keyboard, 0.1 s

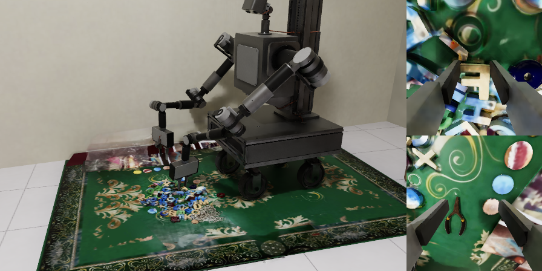R -230 832 1934, 0 100 0, -64 0 76, 55. L -113 922 1731, -12 98 18, 81 -1 58, 31. Camera 945, 0 34 94, 100 0 0

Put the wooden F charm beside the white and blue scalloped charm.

R> x1 L> d1 r9 x12
